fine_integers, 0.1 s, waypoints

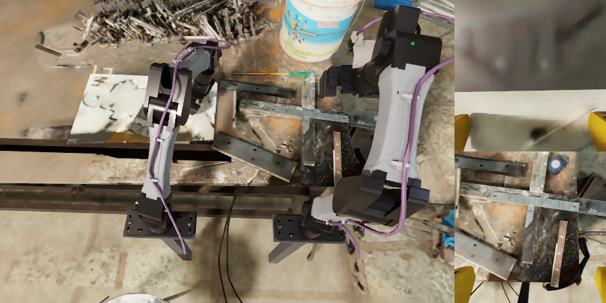R 272 -262 284, 47 2 -88, 2 -100 -1, 93. L 453 150 3, 10 26 -96, 94 -35 0, 93. Camera -197 25 803, 48 0 -88, 3 -100 1
27215,-26220,28409,-30301,-246,-7609,9300,45251,15005,285,-24318,-16909,-3457,9300

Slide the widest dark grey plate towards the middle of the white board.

27211,-26211,28414,-30297,-246,-7609,9300,45601,17440,668,-24248,-16961,-3698,9300
